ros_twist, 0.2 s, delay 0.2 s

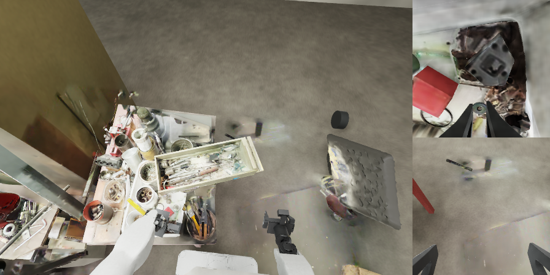R 368 -247 21, 81 -2 -59, 0 -100 4, 89. L 272 283 45, 9 3 -100, -98 15 -9, 13. Base. Head 6 59. Camera 155 64 1059, 51 5 -86, 10 -100 -1

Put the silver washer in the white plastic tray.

right_twist: {linear: {x: 0.000, y: 0.000, z: 0.000}, angular: {x: 0.00, y: 0.00, z: 0.00}}
right_gripper: {position: 0.089}
left_twist: {linear: {x: 0.003, y: -0.001, z: -0.001}, angular: {x: 0.00, y: 0.00, z: 0.00}}
left_gripper: {position: 0.028}
cmd_vel: {linear: {x: 0.000, y: 0.000}, angular: {z: 0.00}}
head: {pan: 0.00, tilt: 0.00}
